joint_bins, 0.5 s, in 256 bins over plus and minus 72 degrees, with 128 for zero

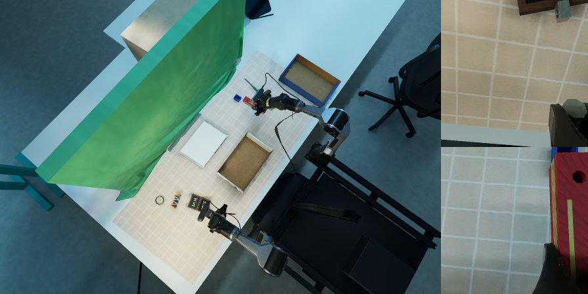R joints 3 107 -73 6 30 -8, 464 -266 96, 51 7 -86, 11 -99 -2, 30. L joints 7 83 -54 -2 67 2, 239 338 103, -5 -1 -100, 17 -99 1, 14. Camera 319 238 1218, 13 -16 -98, -78 -63 0

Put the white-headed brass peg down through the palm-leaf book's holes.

130 118 133 131 129 122 0 132 116 130 123 126 138 0
